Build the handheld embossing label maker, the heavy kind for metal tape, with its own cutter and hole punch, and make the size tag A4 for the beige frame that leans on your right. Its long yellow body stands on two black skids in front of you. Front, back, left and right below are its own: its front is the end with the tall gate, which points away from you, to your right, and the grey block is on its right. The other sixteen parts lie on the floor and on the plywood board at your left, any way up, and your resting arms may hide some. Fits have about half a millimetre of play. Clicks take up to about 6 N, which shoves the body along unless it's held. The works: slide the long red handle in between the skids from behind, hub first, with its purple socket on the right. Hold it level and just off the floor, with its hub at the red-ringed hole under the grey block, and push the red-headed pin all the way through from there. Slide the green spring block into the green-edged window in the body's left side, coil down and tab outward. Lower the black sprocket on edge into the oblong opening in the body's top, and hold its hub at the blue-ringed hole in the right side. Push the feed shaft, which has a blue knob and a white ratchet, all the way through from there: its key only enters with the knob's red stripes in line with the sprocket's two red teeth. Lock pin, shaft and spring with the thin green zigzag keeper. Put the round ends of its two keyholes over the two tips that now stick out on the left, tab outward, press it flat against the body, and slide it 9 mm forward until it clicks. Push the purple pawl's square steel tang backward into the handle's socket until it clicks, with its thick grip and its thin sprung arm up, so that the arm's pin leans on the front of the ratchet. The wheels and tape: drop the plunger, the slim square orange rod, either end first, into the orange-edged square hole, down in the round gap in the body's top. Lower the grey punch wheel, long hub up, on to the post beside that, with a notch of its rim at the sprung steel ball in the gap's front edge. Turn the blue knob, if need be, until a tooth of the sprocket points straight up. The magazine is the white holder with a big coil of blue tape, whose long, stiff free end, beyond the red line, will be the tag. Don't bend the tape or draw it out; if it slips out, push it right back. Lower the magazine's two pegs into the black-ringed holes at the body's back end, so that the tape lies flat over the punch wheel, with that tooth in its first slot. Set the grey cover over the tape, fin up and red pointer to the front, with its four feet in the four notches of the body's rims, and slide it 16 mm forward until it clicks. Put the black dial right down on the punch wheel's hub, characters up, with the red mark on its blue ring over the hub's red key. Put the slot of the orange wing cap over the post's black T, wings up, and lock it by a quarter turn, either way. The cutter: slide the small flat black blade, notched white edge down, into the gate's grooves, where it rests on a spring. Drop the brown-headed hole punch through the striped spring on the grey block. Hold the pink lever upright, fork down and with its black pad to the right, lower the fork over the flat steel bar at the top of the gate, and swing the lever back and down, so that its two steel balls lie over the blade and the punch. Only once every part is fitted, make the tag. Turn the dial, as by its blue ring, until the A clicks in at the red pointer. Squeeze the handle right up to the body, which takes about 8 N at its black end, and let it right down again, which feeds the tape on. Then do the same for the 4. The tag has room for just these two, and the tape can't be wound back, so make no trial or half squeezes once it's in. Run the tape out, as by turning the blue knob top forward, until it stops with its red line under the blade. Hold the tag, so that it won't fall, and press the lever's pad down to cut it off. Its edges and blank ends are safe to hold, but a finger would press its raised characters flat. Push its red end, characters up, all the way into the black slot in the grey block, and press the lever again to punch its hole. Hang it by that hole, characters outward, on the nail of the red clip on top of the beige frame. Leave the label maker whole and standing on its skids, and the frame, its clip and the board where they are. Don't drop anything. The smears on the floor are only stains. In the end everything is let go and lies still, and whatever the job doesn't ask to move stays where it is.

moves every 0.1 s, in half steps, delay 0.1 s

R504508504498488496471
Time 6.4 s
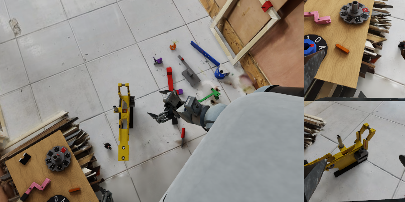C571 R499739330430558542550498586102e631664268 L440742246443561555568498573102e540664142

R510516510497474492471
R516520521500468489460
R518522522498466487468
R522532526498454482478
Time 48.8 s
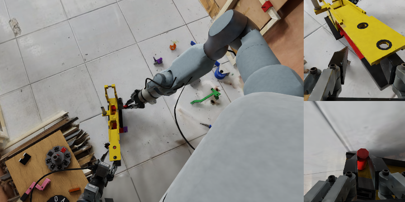C571 R466791343435575484522498402016e563658359 L461768283522555581594509468040e478685153

R498504496500494500490 L514534485506496500500
R498502496 L511532488506496500500
R498502496500496500490 L512530490
R497504494500496500490 L512528490503498500500
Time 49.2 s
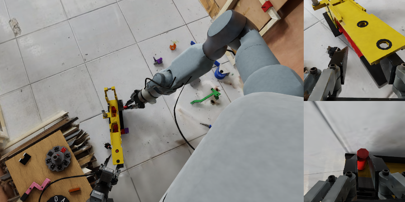C571 R466791342436575482525498403016e563658359 L463775280520551584595510471040e482686154

R497502497 L511524494506498500500
R497502497500496500490 L513522495
R497502497 L511522494503498500500
R497502497500496503490 L511518497
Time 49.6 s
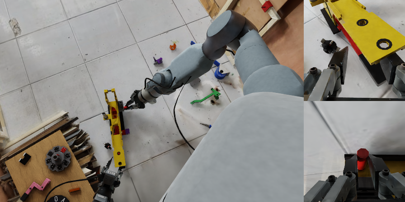C571 R466792342437575481527498404016e562658359 L464779279518549585596512473040e483687155

R497502497 L510512498
L507510501503498500500
L506510500
R497500497500498500490 L508512497
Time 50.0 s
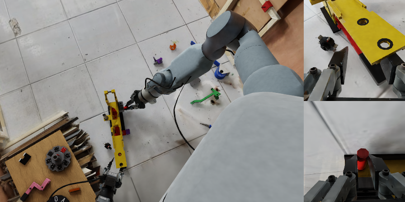C571 R466792342436574480528498404016e562658359 L465782278517547586596512475040e484687156

L506512500
L506518500
L504514501
L501506501
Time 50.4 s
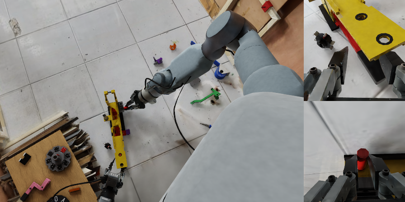C571 R466792341436574480528498404016e562659359 L465784278517547587596512475040e485688156

hold
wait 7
L498492482
L493482463
L490476452
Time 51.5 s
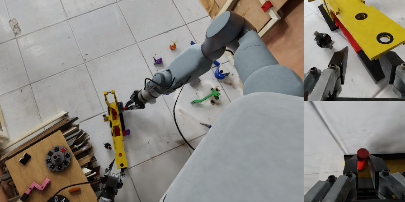C571 R466792341436574479529498404016e562659359 L465783275517547586596512474040e485687154

L490474452
L491470451
L490468444
R500502500500492500490 L483454457496496496500
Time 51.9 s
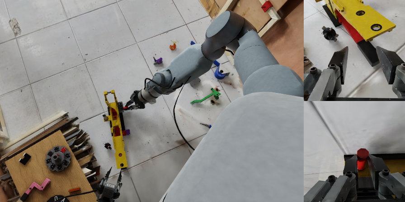C571 R466792341436574479529498404016e561658359 L463777265517547586596512475040e483681146

R499502499500484500490 L479446472490494493500
R500502503500486500490 L483446489491496495500
R502502507501490499490 L487456496494496495500
R502502507501492499490 L491464497494496495500
